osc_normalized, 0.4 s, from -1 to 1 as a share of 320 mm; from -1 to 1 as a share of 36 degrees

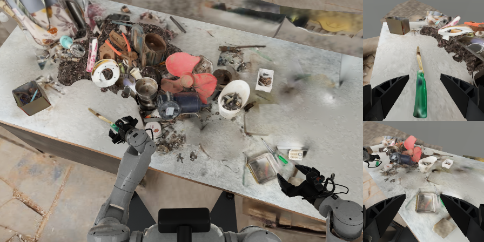R 256 -403 233, 74 34 -58, 41 -91 -2, 80. L 540 310 57, 58 58 -56, 74 -67 6, 80. Camera 4 10 1219, 43 -1 -90, 0 -100 1

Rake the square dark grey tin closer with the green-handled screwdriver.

[0.000, 0.000, 0.000, 0.000, 0.000, 0.000, -1.00, -0.033, -0.015, -0.007, 0.048, 0.067, 0.052, -1.00]
